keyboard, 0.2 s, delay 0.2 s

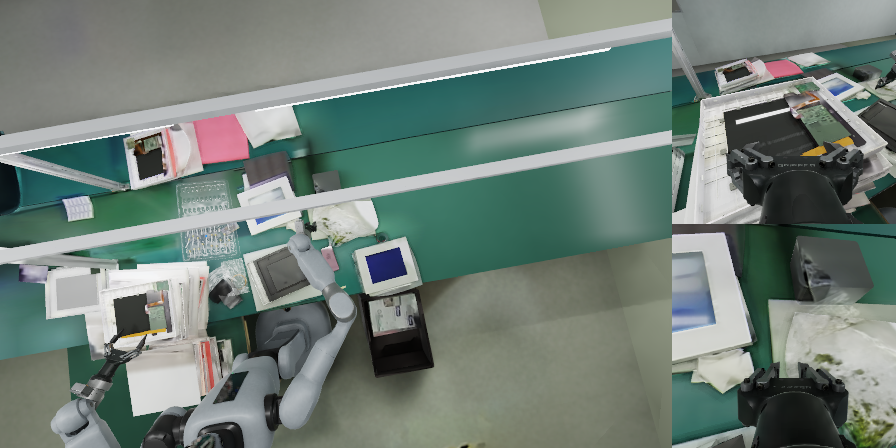R -144 1407 136, 13 89 43, 98 -17 6, 29. L -866 1101 -361, 17 60 79, 98 0 -21, 102. Camera 1454, -1 100 9, 100 1 0

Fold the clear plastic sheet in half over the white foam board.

R> d1 f9 w3 x5
